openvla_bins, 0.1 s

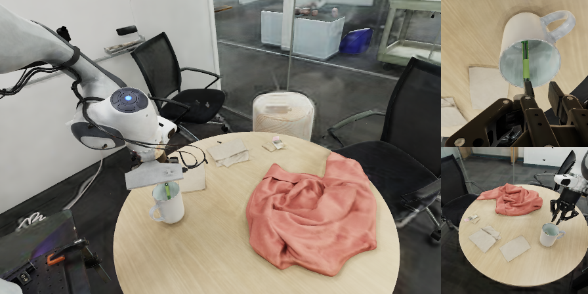R -183 96 826, 0 56 83, -98 18 -12, 23. Camera 745, -9 -79 -60

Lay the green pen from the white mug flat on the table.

128 128 128 128 128 128 67
